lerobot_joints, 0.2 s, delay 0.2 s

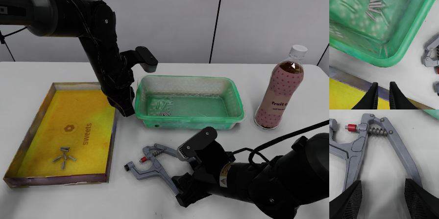R joints 45 111 -31 4 -29 -3, 271 -48 16, 51 47 -72, 68 -74 0, 49. L joints -27 118 -92 -3 58 39, 397 92 89, 10 -14 -99, -90 -44 -3, 12. Camera 15 2 445, 73 0 -68, 1 -100 1
{"right_j1.pos": 44.7, "right_j2.pos": 111.1, "right_j3.pos": -30.6, "right_j4.pos": 4.1, "right_j5.pos": -28.6, "right_j6.pos": -2.8, "right_grip.pos": 49, "left_j1.pos": -27.1, "left_j2.pos": 118.4, "left_j3.pos": -92.3, "left_j4.pos": -3.4, "left_j5.pos": 58.0, "left_j6.pos": 38.8, "left_grip.pos": 12}

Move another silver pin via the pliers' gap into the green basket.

{"right_j1.pos": 45.0, "right_j2.pos": 106.7, "right_j3.pos": -31.1, "right_j4.pos": 6.1, "right_j5.pos": -23.9, "right_j6.pos": -4.3, "right_grip.pos": 49, "left_j1.pos": -23.1, "left_j2.pos": 109.4, "left_j3.pos": -80.0, "left_j4.pos": -4.0, "left_j5.pos": 58.0, "left_j6.pos": 64.1, "left_grip.pos": 11}
